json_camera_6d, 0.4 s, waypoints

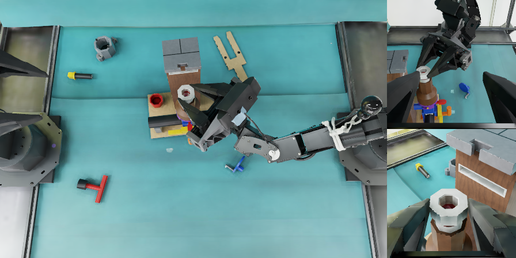R -10 -70 600, -76 -52 39, 62 -75 20, 33. L -224 -49 412, 99 3 11, 0 96 -27, 59. Camera 784, -2 -26 -96
{"right": {"position": [-0.010, -0.070, 0.600], "rotation": [-0.188, -0.396, -0.899, 0.625, -0.755, 0.201], "gripper": 0.033}, "left": {"position": [-0.224, -0.049, 0.412], "rotation": [0.119, -0.268, -0.956, -0.001, 0.963, -0.270], "gripper": 0.059}}

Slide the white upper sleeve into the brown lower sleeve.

{"right": {"position": [-0.009, -0.064, 0.611], "rotation": [-0.187, -0.398, -0.898, 0.619, -0.757, 0.207], "gripper": 0.000}, "left": {"position": [-0.224, -0.049, 0.413], "rotation": [0.117, -0.268, -0.956, -0.001, 0.963, -0.270], "gripper": 0.060}}
